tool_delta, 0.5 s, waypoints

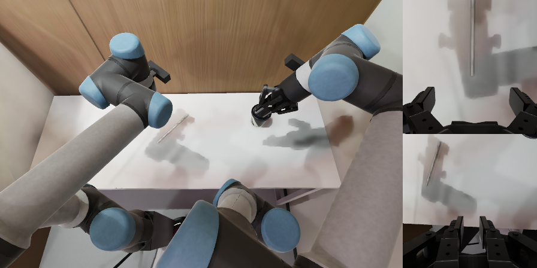R 185 543 354, -48 88 0, 86 47 -20, 20. L -195 633 427, 0 100 2, 74 1 -67, 85. Camera 869, -2 89 45, 100 2 0

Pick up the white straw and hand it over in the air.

R502473496531484461501 L573505542499499499500
